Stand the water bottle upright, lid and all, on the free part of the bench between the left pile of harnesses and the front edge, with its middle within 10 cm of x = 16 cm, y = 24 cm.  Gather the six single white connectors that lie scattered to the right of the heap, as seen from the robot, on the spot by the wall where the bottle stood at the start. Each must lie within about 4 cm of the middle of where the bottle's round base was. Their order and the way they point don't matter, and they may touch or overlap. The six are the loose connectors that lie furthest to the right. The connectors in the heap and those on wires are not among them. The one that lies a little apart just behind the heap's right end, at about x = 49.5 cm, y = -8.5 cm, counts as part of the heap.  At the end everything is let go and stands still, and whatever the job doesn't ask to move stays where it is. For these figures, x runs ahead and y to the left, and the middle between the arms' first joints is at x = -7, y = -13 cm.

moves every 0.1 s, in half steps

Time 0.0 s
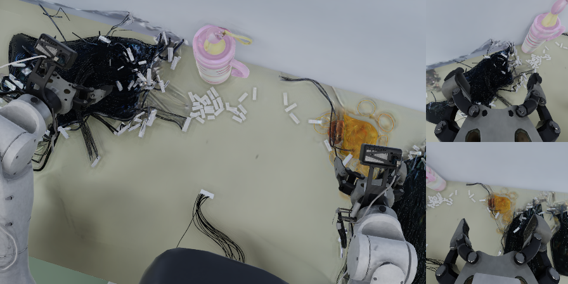C579 R578775298514557581599498484121e559768176 L435766342543554572584503447121e405761225

R494508506496498501460 L513500502500498500460
R489514512494496500460 L526498502500494500460
R473530527485488500460 L563494505499490498460
R462544539480482502460 L589492509499486498476
R452556553473478502460 L617488513501484497488
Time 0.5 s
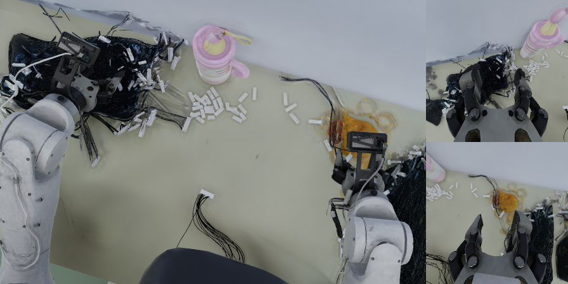C579 R574781302508565576600498492063e561768183 L445766343536555575589503454068e411763226

R445564559468476500467 L628486514501482496500
R439566566468474500482 L638486511501482496500
R440566568468474498493 L638488511499482496500
R439568566467474496500 L638488512499482496500
R439566566469474495500e501456615 L636488513499480496500
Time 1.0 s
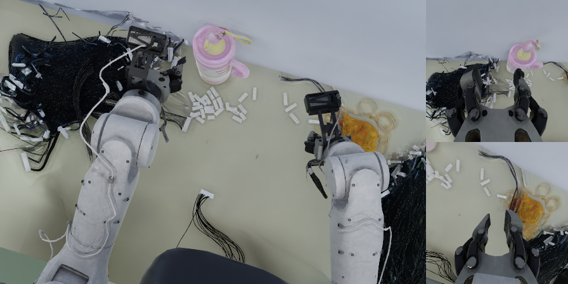C579 R558802318493586551598498517030e562763210 L478763348519555581597502476065e435763234

R449558556473478494500e499452603 L625490510499484496500
R459548549477480493500 L614492510499486498500
R469532535484486495500 L578494507500490500500
R481518525491492497500 L556494503499496498500e511486534
R494508513495496497500 L522498503e490494528
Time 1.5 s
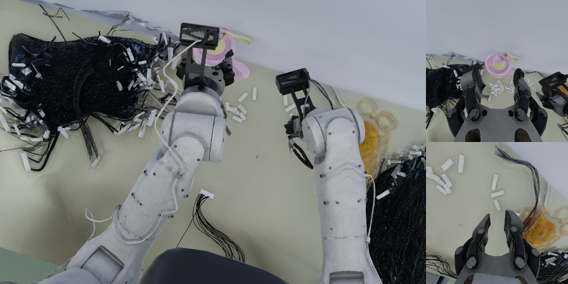C579 R549812327491593536595498530030e560754228 L498762349512555583599499486065e448759241

R497500505 L506498504
hold
hold
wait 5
R497518505502498499500 L502508514
R495534512502496499500 L505518528
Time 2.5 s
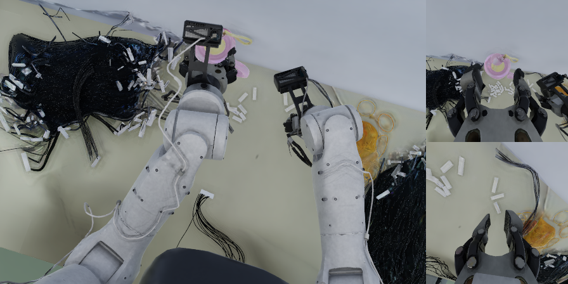C579 R549814329491593536595497531030e559753229 L499763351512555583599500486065e448759243

R496536508 L505528541
R498528507 L507534548e494486540
R499518504 L506532544e490486541
R500512500 L503524541501498504500
R500506500 L505512522501498502460
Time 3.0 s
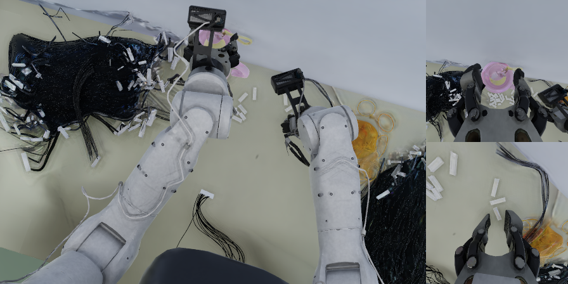C579 R549819330491593536595497532030e558752231 L501770361511555583599500487059e447756250

R500506500 L502502506500500500460
R498504501 L500498500500500500460
R499504498 L498502501500500500464e490500507
R499504498 L498502501500500500464e490500507
R499504498 L498500501500500500464
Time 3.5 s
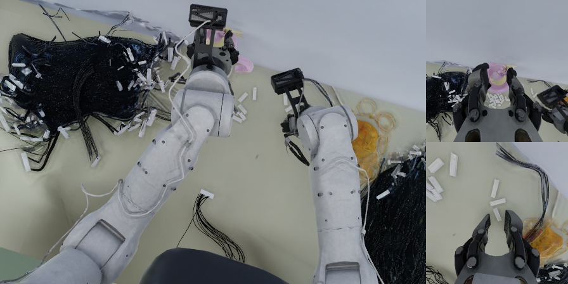C579 R548819330491593536595497532030e558752231 L501770362511555583599500486036e447756251

R499504498
R501504497
R501504497
R501504497
R501504497
R501504497
R501504497
R501504496
R501504496
R501504496498500501471 L500486500
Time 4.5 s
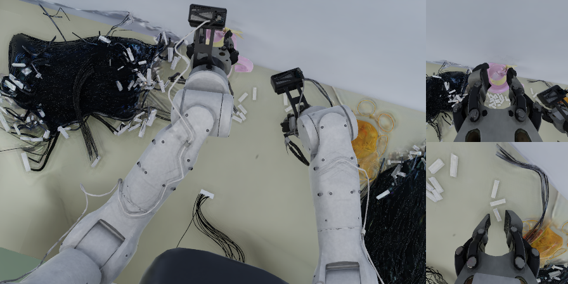C579 R548819330491593536595497532024e558752231 L501770362511555583599500487036e446756251

R501504497498500501471 L500470500
R501502497500500500483 L498438492502504499490
R502500499500500500495 L498404486504508499490
R502494499500500500495 L485420452508520498490
R502488499500500500495 L472456419508532498490
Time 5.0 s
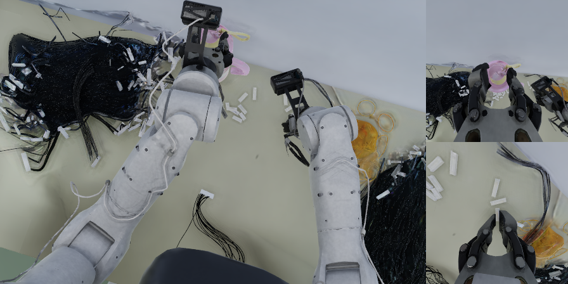C579 R549819329491593535595497532006e558753231 L498758354519556580597500477036e440757250

R497472503502502499495 L456492388502540499490
R488456510505504503495 L449494380504542499490
R470458524512504505495 L438490383506540498490
R456470533517504507495 L432494385504538499490
R437482539521502508495 L420492395504536499490
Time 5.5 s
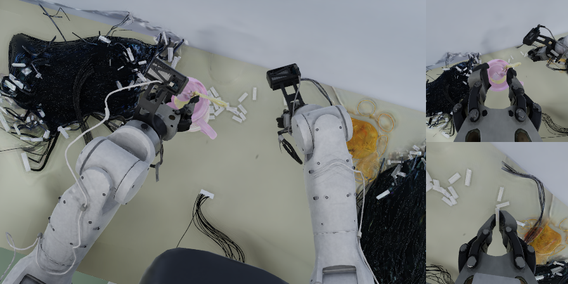C579 R545814332491591540596497529006e557754230 L486760327545557569584500445036e415763231

R429488541523502507495 L410494403504534499490
R421490542526500509495 L395496416504528499490
R422490544526500509495 L388498425504524501490
R422492544526502509495 L381500435503520501490
R420492545526502509495 L376502441503518501490
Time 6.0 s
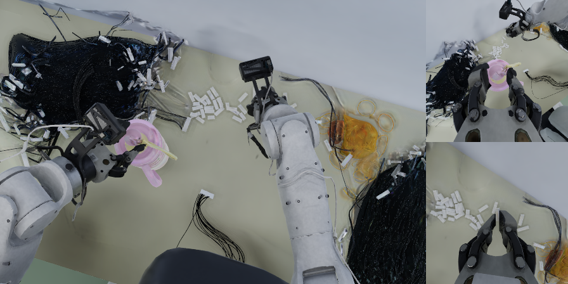C579 R526813343486578561597497526006e548755229 L458760303565555553563499423036e389750203

R419492543523502507495 L373502444503518501490
R421492542523502507495 L371504445501516502490
R426492545523500507495 L374504446501516502490
R434496544521500506495 L376504447500516500490e470424445
R455500542514500504495 L401518458500512500490e450400461
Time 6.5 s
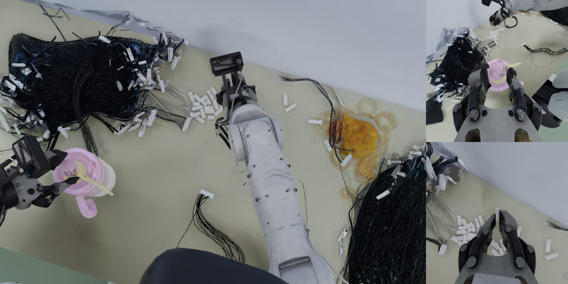C579 R509814353484565574597498524006e538752233 L429762289572555542549501413036e380733185

R469504539509500503495 L423536468500510500490
R485498532 L462540474497506499490
R491496524 L486536483e480462502
R495490516 L503514495e489484504
R495488510 L506498498
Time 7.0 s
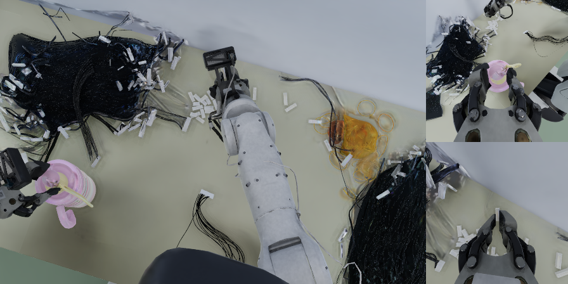C579 R506816357483563576597497523006e534744240 L421769286573556539547501412036e372718183

R496488508 L506496498
R496486508 L506496498
R496486508 L506496498
R496488508 L506496498
R497492505 L504496499
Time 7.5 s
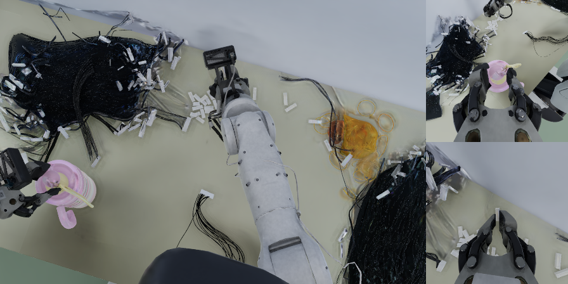C579 R506815358483562576597498523006e534744240 L421769285573556539547500412036e372717183

R497494503 L504496499
R499494503
hold
hold
hold
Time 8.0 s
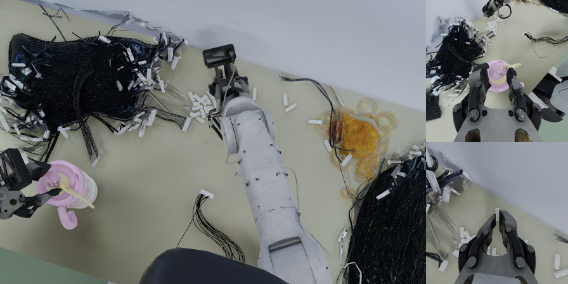C579 R506814358483562577597498523006e534744240 L421769285574555539546500411036e372717183

hold
R500502500499500498538 L499502503500502500535
R500500500500500500538 L499502503500502500535
R502488493500500500529 L498504501500500500530e482468510
R506480486500500500509 L495506497499498503510e478456509
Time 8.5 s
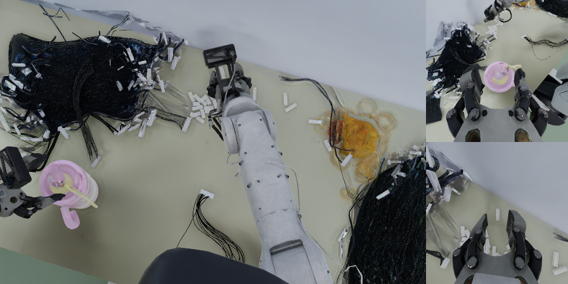C579 R506813357483562576597498523042e536746238 L422767286575553540546501411069e370714184

R534480468492494496500 L488504489496500506500
R557482455484486495500 L484494488
R590490452478482490500 L470474484e493450492
R605498454473478488500 L458458480e496438482
R618500454470478486500e578488507 L452452473
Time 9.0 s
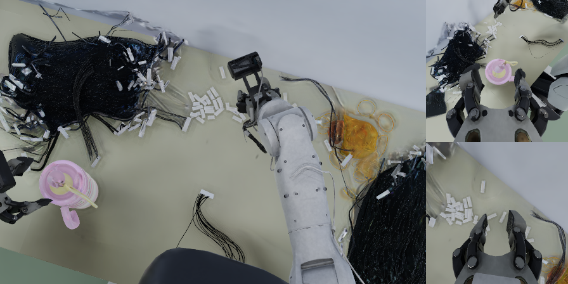C579 R524812345477578558592498539042e549752232 L417759283575554539546500411069e368703182

R619496458472478486500 L452450475
R607496461476480483500 L463466482
R596498465478482484500 L472486484
R567498479484488490500 L484500490
R544498488491494492500 L490508495
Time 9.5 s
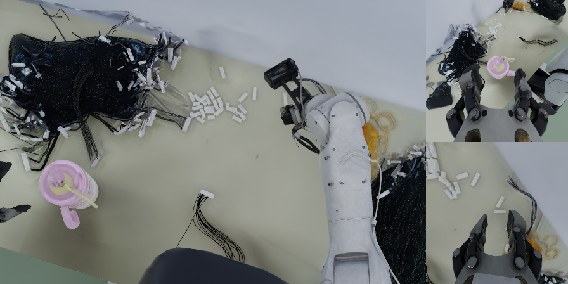C579 R546812336478590539584497554042e561748235 L411752280575554539546500411069e369691180

R517498495 L493508498
R506500500 L493508498
L494508500
L496506499
L497504499
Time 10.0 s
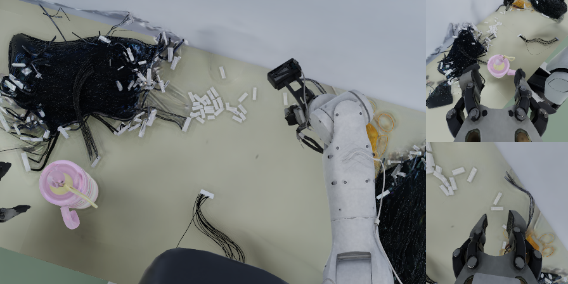C579 R547812336479590538584497554042e562747236 L411753279574555539546500411069e369691180

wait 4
R496516506
R491530511499500503500
R492532507
R497526505
R501518502
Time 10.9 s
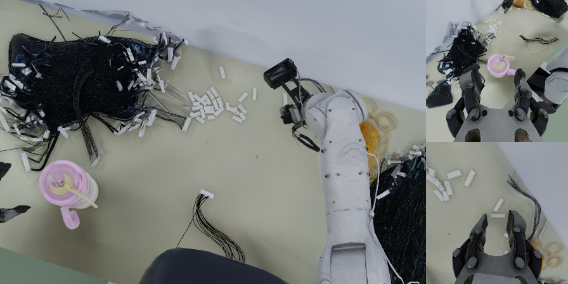C579 R545818338478590537584498554042e560744239 L410753279574555539546500411069e369691180

R502514499
R502508499500500500460
R500504500500500500460
R499504498499500498471
R501502497499500498473
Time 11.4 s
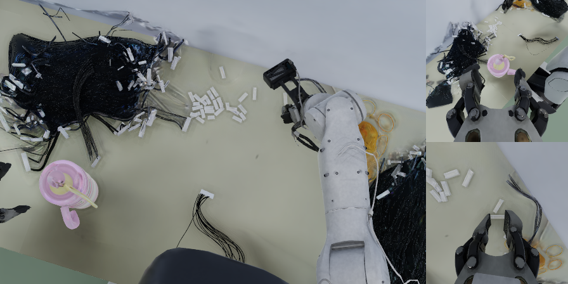C579 R545819338478590538584498555028e559744239 L410753279574555539546500411069e369691180

R501490497498506501473
R501478497498510501473
R476466510508518504490
R452462515513522506490
R416478520518518511490
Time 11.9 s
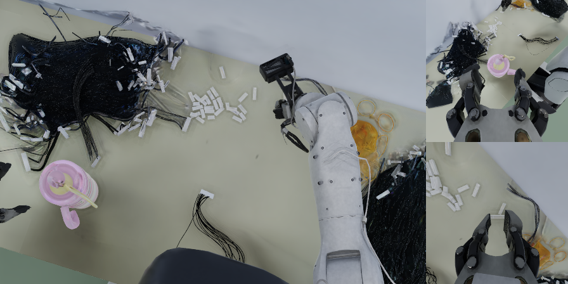C579 R540812340482587545591497542028e557748235 L410753279574555539546500411069e369691180

R397492527525514513490
R383502527527514512490
R380502526526514510490
R376500525526512510490
R380502526526514510490
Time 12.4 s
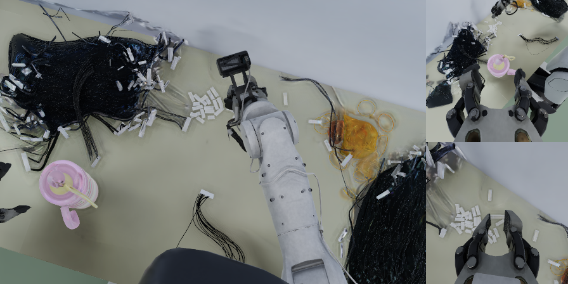C579 R514811348481572566595497530028e545753232 L410753279574555539546500411069e369691180

R398512528521512508490
R414518534516508505490
R453520532507504502490
R479516526
R500508515
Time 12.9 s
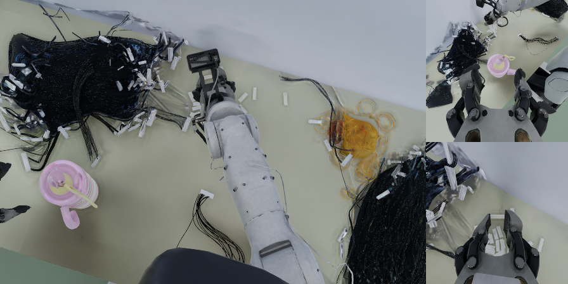C579 R497815356483563576597498524028e531745239 L410753279574555539546500411069e369691180

R502500506
hold
hold
hold
hold
R498496501503502501514
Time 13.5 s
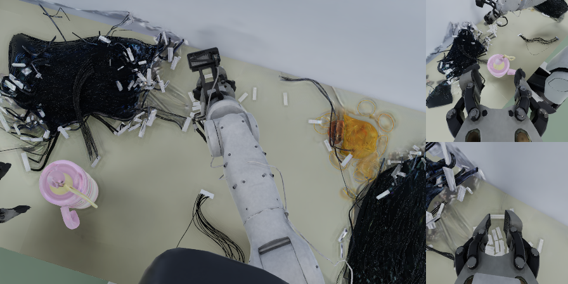C579 R497814356483563576597498523028e531744240 L410753279574555539546500411069e369691180

R498496501503500501514
R505492490500500500512
R511484482
R537478471493504498500
R564482463486508496500
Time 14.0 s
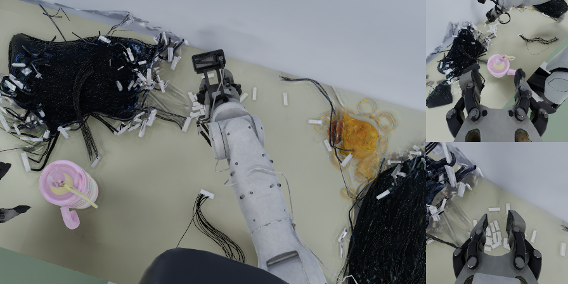C579 R500812353484565574597499523040e534750235 L410753279574555539546500411069e369691180

R596488465480512496479
R611498467475514495479e561514489
R624500469473516496486e565504498
R624498469475516493500
R611496473475514495500
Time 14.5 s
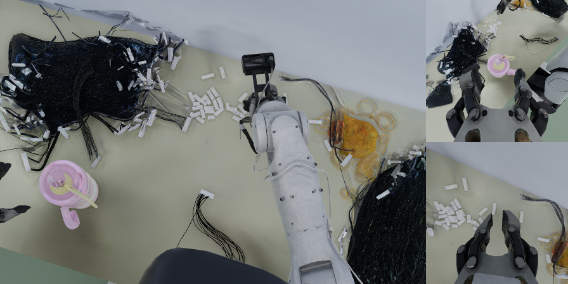C579 R528812343495581558599498511020e548754231 L410753279574555539546500411069e369691180

R600496477478514497500
R571494486487510498500
R545498490491506499500
R519500494
R506498500
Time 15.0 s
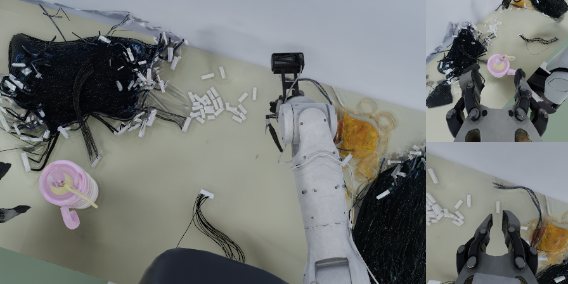C579 R543812339500588547600497504020e554751233 L410753279574555539546500411069e369691180

hold
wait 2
R498514507
R499528515
R500532513501502502500
R501526508
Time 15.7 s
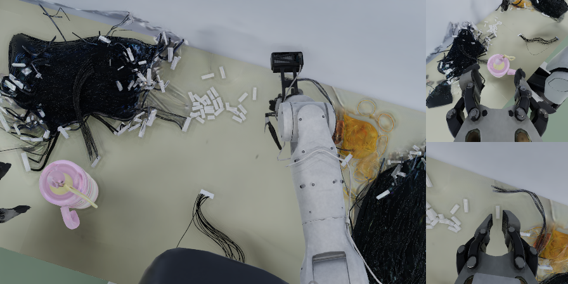C579 R543817341500588548600498503020e552750235 L410753279574555539546500411069e369691180

R501518502
R498512501
R499506503500500500481
R498506501500500500481
R499504498500500500491
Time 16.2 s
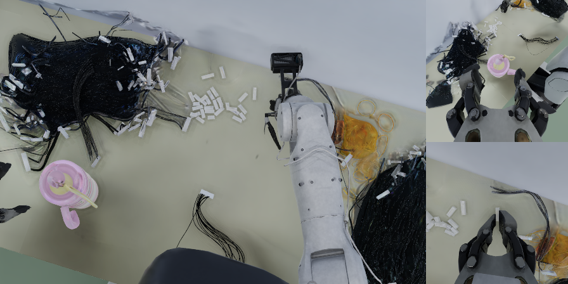C579 R543819342500588548600498503006e552749236 L410753279574555539546500411069e369691180

hold
R499488498500496500500
R499476498500492500500
R473464509508488499496
R449462516517486501496
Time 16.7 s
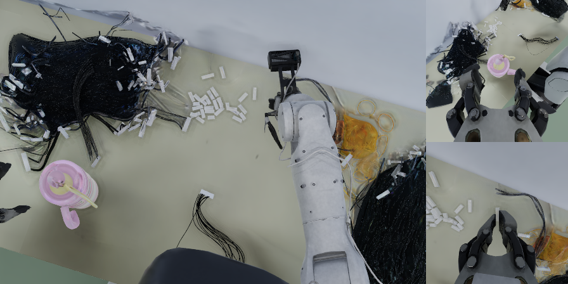C579 R542814342498587549600498508006e553750235 L410753279574555539546500411069e369691180

R411478524526486502496
R391492528530486503496
R374502526531486505496
R375502529533486506496
R390512531527488506496
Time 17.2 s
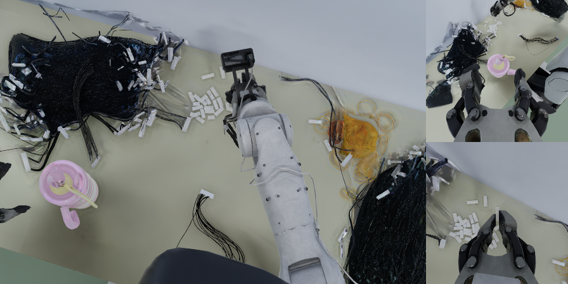C579 R513811352486568572598498520006e543752233 L410753279574555539546500411069e369691180

R408518534520490504496
R447518532511494501496
R473516527
R495508518
R500500506
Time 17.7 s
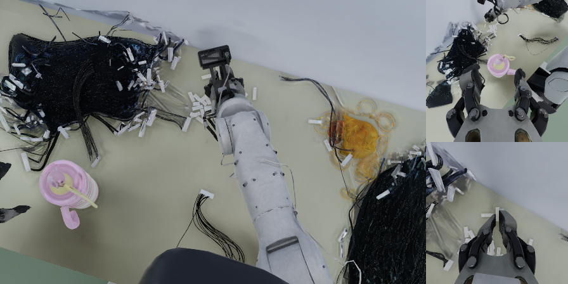C579 R503815358483563576597498523006e534744240 L410753279574555539546500411069e369691180

hold
hold
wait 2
R500498500501500502514
R500498500501500502514
R502490493500500500511
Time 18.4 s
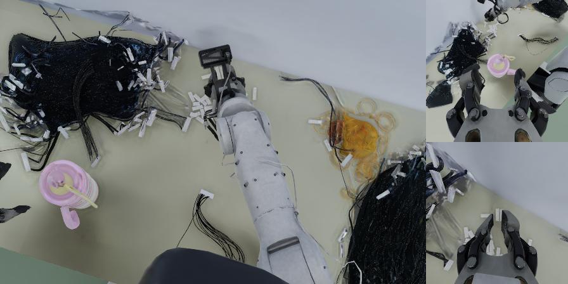C579 R503814357483562576597499523017e535745240 L410753279574555539546500411069e369691180

R504484486
R524480471491508497500
R545480456480516496500
R561484453471524495500
R571496454465528494500
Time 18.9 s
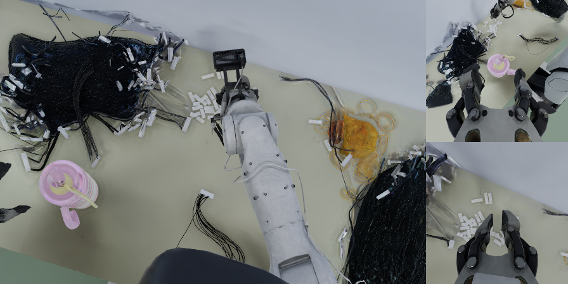C579 R514812347495576564599498510018e540751234 L410753279574555539546500411069e369691180

R568498464466526498500e526486515
R562496472470524499500e526480521
R545494483480516498500
R526496490489510499500
R513498494496504499500
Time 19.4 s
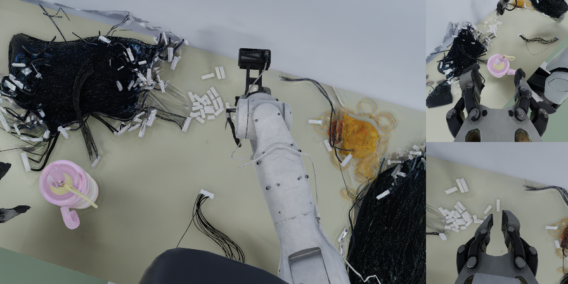C579 R525812341504588548600498495018e543748237 L410753279574555539546500411069e369691180

R506498500
R501496502
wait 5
R501514510
R502530518
R500532513
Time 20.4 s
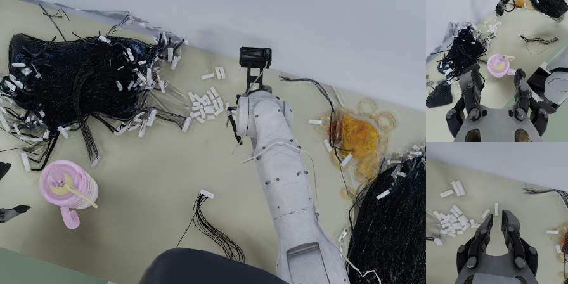C579 R526815343505588548600497495018e542746239 L410753279574555539546500411069e369691180

R500528506
R499520504
R498512501
R498506501498500501482
R496506501500500500482
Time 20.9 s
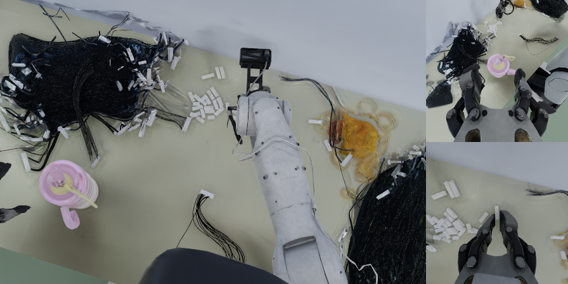C579 R526819344505588548600497495007e541744241 L410753279574555539546500411069e369691180

R496502499500500500492
hold
R497488499498496501500
R499476498500492500500
R483464512513482500496e529518486
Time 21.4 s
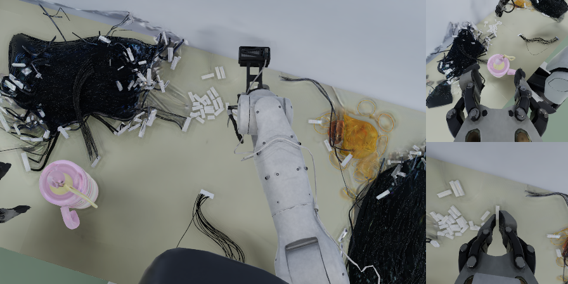C579 R525815344503587549600498499005e542745240 L410753279574555539546500411069e369691180

R464464518521476502496e529524478
R439480526534474502496
R420494532544474507496
R419514534540476506496
R429522540533482506496
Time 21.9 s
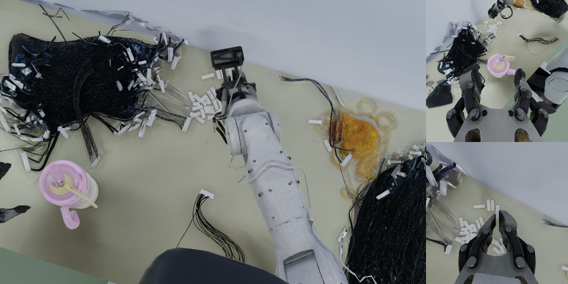C579 R510811353488568572598498519005e543750236 L410753279574555539546500411069e369691180

R456522533516490503496
R483520524503496501496
R497506516
R500500506
hold
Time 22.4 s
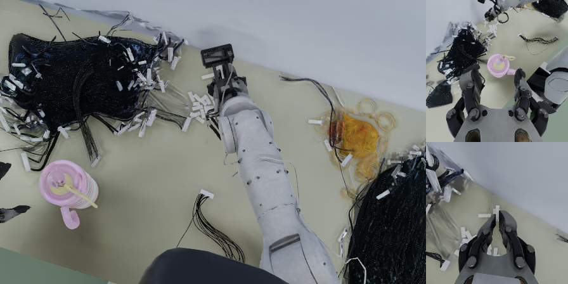C579 R505814358483563576597498523005e535743242 L410753279574555539546500411069e369691180

hold
hold
hold
R498500501500500500535
R500498500500500500535
